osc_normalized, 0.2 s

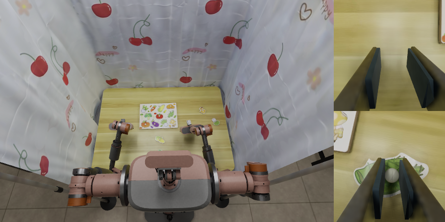R 457 -149 55, 48 9 -87, 17 -98 0, 13. L 448 308 90, 34 0 -94, 0 -100 0, 25. Camera -122 6 1382, 48 0 -88, -2 -100 -1

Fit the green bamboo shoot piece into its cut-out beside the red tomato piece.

[0.009, 0.000, 0.009, 0.000, 0.000, 0.000, 0.75, 0.000, 0.000, 0.000, 0.000, 0.000, 0.000, 0.33]
